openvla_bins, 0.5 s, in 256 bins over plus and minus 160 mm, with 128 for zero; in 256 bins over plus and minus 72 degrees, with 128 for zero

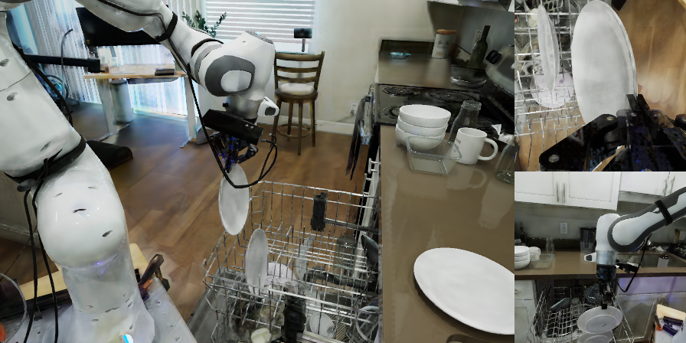R -78 -12 885, -25 80 55, -92 -36 12, 4. Camera 493, 1 -88 -48

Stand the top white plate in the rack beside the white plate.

137 170 147 127 127 129 0
